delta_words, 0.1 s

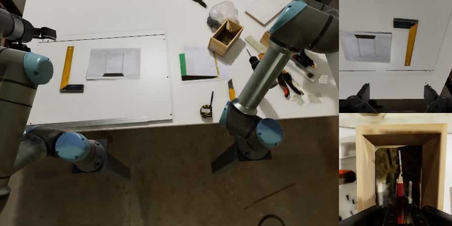R 659 1061 911, 0 100 0, -59 0 80, 10. L -479 686 565, -3 88 48, -100 0 -6, 88. Camera 1115, 0 93 36, 100 0 0

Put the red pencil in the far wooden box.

R left 1 down 3 near 1 tipaway 0 open 15
